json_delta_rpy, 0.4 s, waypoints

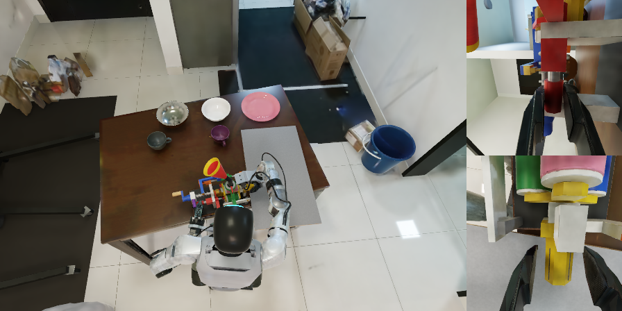R 346 -63 76, -12 35 -93, 96 30 -1, 49. L 242 151 94, 99 -8 12, 12 6 -99, 19. Camera -181 -16 1235, 51 3 -86, 7 -100 0

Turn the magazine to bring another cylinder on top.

{"right": {"position": {"x": -1.3, "y": -2.9, "z": -4.4}, "rotation": {"roll": -0.7, "pitch": 0.2, "yaw": 0.4}}, "left": {"position": {"x": 0.2, "y": 0.0, "z": -0.2}, "grip": 0.08}}
